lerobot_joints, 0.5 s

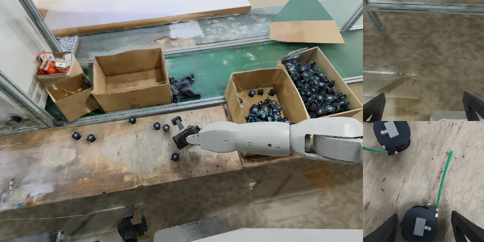R joints -47 -32 91 85 -92 -26 -39, 545 -26 20, 41 17 -89, 38 -92 0, 59. L joints -28 5 3 -68 4 -4 4, 261 288 -215, 69 0 -72, 1 -100 0, 89. Torso joints -155. Base. Head -12 58. Camera 167 47 837, 50 -10 -86, -21 -98 -1
{"right_j1.pos": -46.7, "right_j2.pos": -32.3, "right_j3.pos": 91.1, "right_j4.pos": 84.9, "right_j5.pos": -91.5, "right_j6.pos": -25.7, "right_j7.pos": -39.4, "right_grip.pos": 66, "left_j1.pos": -28.0, "left_j2.pos": 4.7, "left_j3.pos": 2.9, "left_j4.pos": -67.9, "left_j5.pos": 3.9, "left_j6.pos": -3.8, "left_j7.pos": 4.3, "left_grip.pos": 99, "t1.pos": -154.7, "forward.pos": 0.0, "left.pos": 0.0, "turn_left.pos": 0.0, "pan.pos": -12.1, "tilt.pos": 58.3}

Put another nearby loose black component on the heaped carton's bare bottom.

{"right_j1.pos": -46.6, "right_j2.pos": -32.3, "right_j3.pos": 91.0, "right_j4.pos": 85.1, "right_j5.pos": -91.7, "right_j6.pos": -25.5, "right_j7.pos": -39.4, "right_grip.pos": 0, "left_j1.pos": -28.0, "left_j2.pos": 4.7, "left_j3.pos": 2.9, "left_j4.pos": -67.9, "left_j5.pos": 3.9, "left_j6.pos": -3.8, "left_j7.pos": 4.3, "left_grip.pos": 99, "t1.pos": -154.7, "forward.pos": 0.0, "left.pos": 0.0, "turn_left.pos": 0.0, "pan.pos": -12.1, "tilt.pos": 58.3}
